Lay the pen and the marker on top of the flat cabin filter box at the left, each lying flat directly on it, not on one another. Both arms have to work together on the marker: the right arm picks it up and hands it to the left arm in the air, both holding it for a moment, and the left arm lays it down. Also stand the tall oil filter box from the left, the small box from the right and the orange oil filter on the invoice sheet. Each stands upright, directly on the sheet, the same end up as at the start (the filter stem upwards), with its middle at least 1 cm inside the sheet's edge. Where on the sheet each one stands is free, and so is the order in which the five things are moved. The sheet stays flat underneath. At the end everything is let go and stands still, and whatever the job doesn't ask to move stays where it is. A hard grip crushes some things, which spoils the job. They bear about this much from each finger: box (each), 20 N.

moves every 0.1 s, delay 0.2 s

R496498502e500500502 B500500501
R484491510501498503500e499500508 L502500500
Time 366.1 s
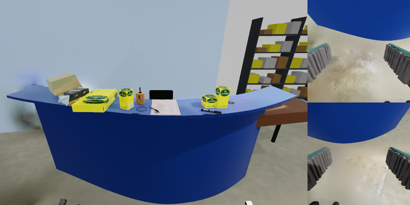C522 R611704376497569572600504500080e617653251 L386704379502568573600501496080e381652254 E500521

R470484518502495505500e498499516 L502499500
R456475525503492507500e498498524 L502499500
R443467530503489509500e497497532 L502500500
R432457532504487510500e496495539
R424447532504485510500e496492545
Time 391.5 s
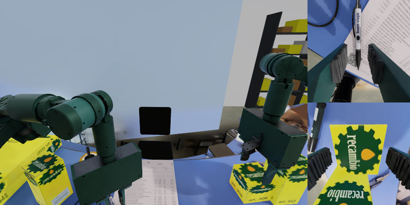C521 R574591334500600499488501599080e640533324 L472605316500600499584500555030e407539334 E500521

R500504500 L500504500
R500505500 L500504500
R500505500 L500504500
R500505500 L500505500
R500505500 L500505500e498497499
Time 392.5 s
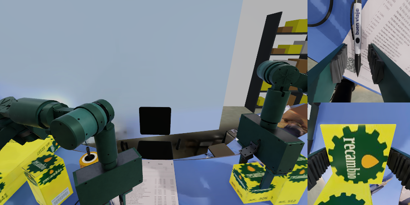C521 R574596334500600499488501599080e640535325 L473610316500600499583500555030e406540334 E500521

R500505500 L500504500
R500503500 L500504500
hold
hold
hold
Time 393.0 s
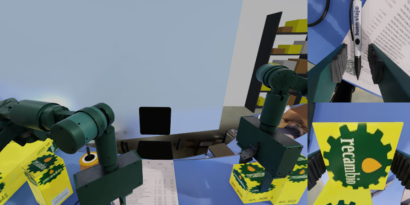C521 R574598334500600499488501599080e640536325 L473611316500600499584500555030e406541334 E500521

L500499500
L499498500
L500498499
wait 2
R500500500500500500495 L500500500500500500495
R500500500500500500495 L500500500500500500495
R500500500500500500495 L500499500500500500495
R500500500500500500495 L500499500500500500495
L500500500500500500495
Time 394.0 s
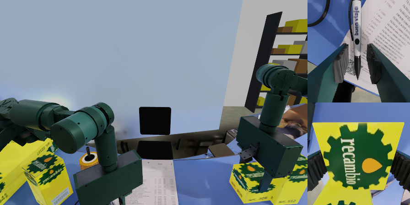C521 R574598334500600499488501599076e640536325 L473611316500600499583500555026e406541334 E500521

L500500500500500500495
L500500500500500500495
L500500500500500500495
L500500500500500500495
L500500500500500500495
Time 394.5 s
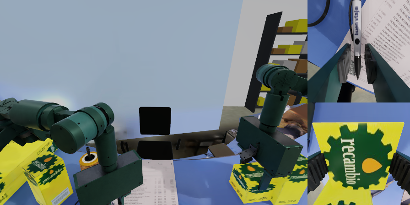C521 R574598334500600499488501599073e640536325 L473611316500600499583500555019e406541334 E500521

L500500500500500500495
L499500500500500500495
L500500500500500500495
hold
hold
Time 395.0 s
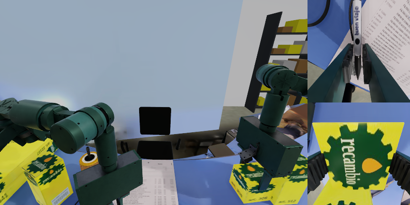C521 R574598334500600499488501599073e640536325 L473611316500600499584500555013e406541334 E500521

hold
hold
R495487499 L492481503
R490474499 L484462506
R477469498 L478456510500501500500
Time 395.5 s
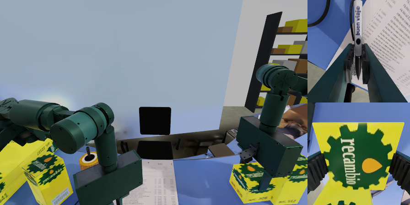C521 R574597334501600499489501599073e639535325 L472610316500600499584501555011e405540334 E500521

R468469496 L474459511500502500500
R479482497 L484477506
R494495499 L496493501
hold
hold
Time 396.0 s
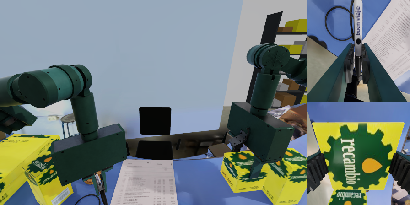C521 R564585334500600500488500599073e629529326 L462593320500600500584500554011e397531332 E500521

hold
L496479502
L493457504
L482454510501502499500
L471460515
L466462518500502500500
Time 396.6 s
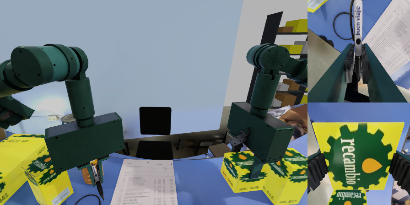C521 R564585333500600500488500599073e629529326 L460582321500600499585500553011e395527330 E500521

L465463519
L464464519500502500500
L464464519
L480479511
L495494503
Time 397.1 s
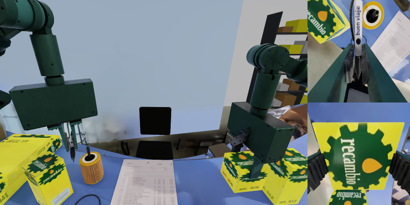C521 R564585333500600500488500599073e629529326 L442563331500600499587501549011e384522327 E500521

hold
hold
L496501504e495501500
L482503515501498499500e482505500
L463506528502494498500e465510498
L445511537503491498500e451515495
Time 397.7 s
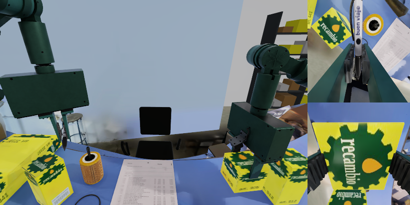C521 R564585333500600500488500599073e629529326 L437559334501600500587499549011e379521325 E500521

L430517540503489499500e443520491
L419524537501488500500e439525486
L412530529500488500500e438529481
L412535519499489500500e441531477
L419537509497491500500e449531475
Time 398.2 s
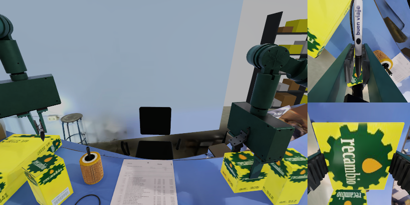C521 R564585333500600500488500599073e629529326 L398570354502600504576496565011e351532320 E500521

L431534501497492501500e459528476
L447528496497494501500e470522480
L469517496498497500500e482514487
L488507498e493505495
L498501500
